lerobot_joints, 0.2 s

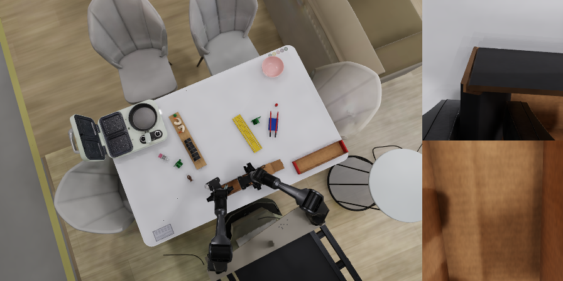R joints 35 114 -78 2 54 -54, 313 -64 14, 0 8 -100, 100 -2 0, 67. L joints -26 108 -71 -2 56 -26, 310 138 41, 0 0 -100, 1 -100 0, 22. Camera 401 135 1497, 13 -5 -99, -42 -91 -1
{"right_j1.pos": 34.9, "right_j2.pos": 114.0, "right_j3.pos": -78.4, "right_j4.pos": 2.1, "right_j5.pos": 54.4, "right_j6.pos": -54.3, "right_grip.pos": 80, "left_j1.pos": -26.4, "left_j2.pos": 107.9, "left_j3.pos": -70.7, "left_j4.pos": -2.3, "left_j5.pos": 55.9, "left_j6.pos": -26.5, "left_grip.pos": 26}

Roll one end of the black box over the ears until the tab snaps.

{"right_j1.pos": 34.9, "right_j2.pos": 114.0, "right_j3.pos": -78.4, "right_j4.pos": 2.1, "right_j5.pos": 54.4, "right_j6.pos": -54.2, "right_grip.pos": 78, "left_j1.pos": -25.2, "left_j2.pos": 107.3, "left_j3.pos": -69.4, "left_j4.pos": -3.0, "left_j5.pos": 54.8, "left_j6.pos": -24.9, "left_grip.pos": 14}
